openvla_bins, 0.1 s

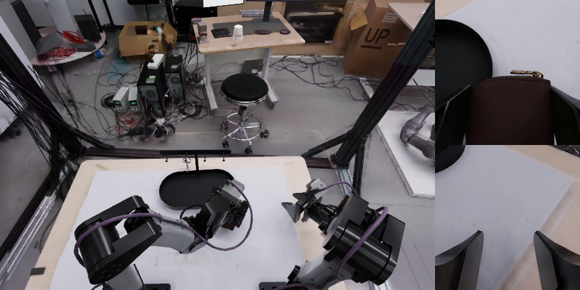R 260 196 819, -60 -45 67, 80 -45 41, 55. L 56 201 807, 52 -34 78, 82 45 -35, 78. Camera 809, -1 -65 -76

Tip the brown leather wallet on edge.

128 128 128 128 128 128 164 127 139 126 117 125 135 113
